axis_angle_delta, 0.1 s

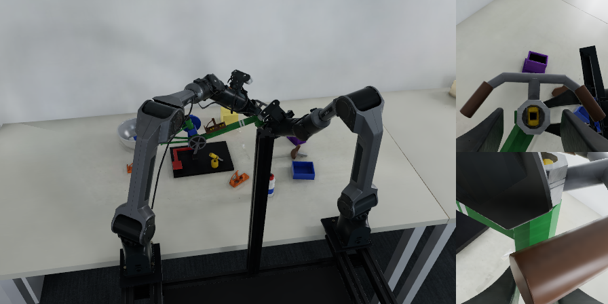R 399 -131 129, 76 36 -53, 55 -80 25, 16. L 405 -94 202, 28 -71 -64, -87 -48 15, 46. Camera -688 184 1000, 74 -13 -66, -16 -99 2

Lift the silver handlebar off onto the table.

right position: 0.0 0.0 0.0; gripper: 0.0
left position: 0.1 -0.3 0.4; rotation: -0.29 -0.94 0.18 1.1; gripper: 4.7
